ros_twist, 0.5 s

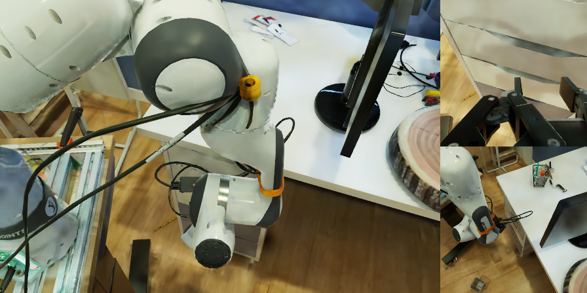R 357 187 -114, 5 75 -66, 100 -6 1, 47. Camera 336 -319 749, 4 62 -78, 100 -6 0

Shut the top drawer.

twist: {linear: {x: 0.001, y: 0.004, z: 0.001}, angular: {x: 0.00, y: 0.00, z: -0.01}}
gripper: {position: 0.087}
